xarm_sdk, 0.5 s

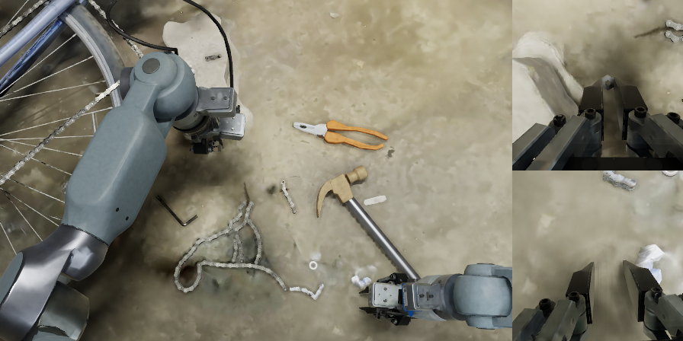R 161 -147 12, 4 49 -87, 100 -8 0, 27. L 459 112 100, -6 -22 -97, -99 11 3, 10. Camera 130 62 1264, 23 -1 -97, -6 -100 0
right.set_servo_cartesian([160.5, -147.1, 11.5, -179.8, -29.5, 85.2])
right.set_gripper_position(224)
left.set_servo_cartesian([459.0, 112.0, 99.6, 178.2, -13.2, -96.1])
left.set_gripper_position(85)

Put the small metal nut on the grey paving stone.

right.set_servo_cartesian([178.6, -155.1, 11.6, -179.8, -29.8, 85.0])
right.set_gripper_position(225)
left.set_servo_cartesian([522.9, 147.6, 123.0, 177.0, -12.6, -100.7])
left.set_gripper_position(36)
